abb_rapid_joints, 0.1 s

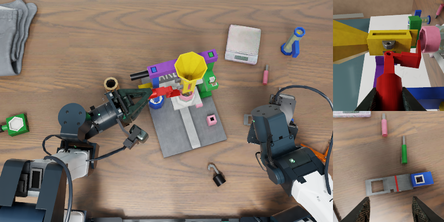R joints 21 59 32 -27 26 26, 270 -227 133, 65 -23 -72, -26 -96 7, 40. L joints -6 90 19 73 56 90, 313 82 204, 49 -87 2, 5 1 -100, 22. Camera 22 38 925, 33 0 -95, 0 -100 0
T_ROB_R: MoveAbsJ [21.5,58.6,31.9,-27.3,26.4,25.9], vmax, fine, tool0;
T_ROB_R: g_MoveTo 39.8;
T_ROB_L: MoveAbsJ [-6.3,90.0,19.5,72.9,55.6,90.4], vmax, fine, tool0;
T_ROB_L: g_MoveTo 21.5;

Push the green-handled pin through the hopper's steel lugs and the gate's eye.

T_ROB_R: MoveAbsJ [10.8,67.6,32.2,-21.7,16.1,19.0], vmax, fine, tool0;
T_ROB_R: g_MoveTo 40.4;
T_ROB_L: MoveAbsJ [-6.4,90.2,19.5,73.2,54.3,90.3], vmax, fine, tool0;
T_ROB_L: g_MoveTo 0.0;
